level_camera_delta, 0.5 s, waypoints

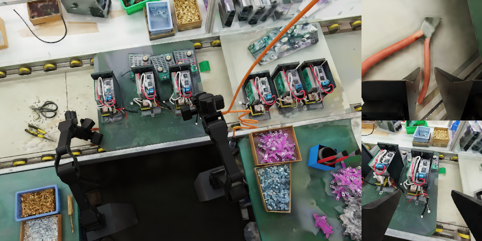R 76 1115 443, -23 66 72, 95 -2 32, 86. L -467 1450 356, 39 92 3, 86 -36 -36, 24. Camera 1468, 0 95 30, 100 0 0

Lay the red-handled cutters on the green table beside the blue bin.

R500500500500500500501 L497504502499500500476
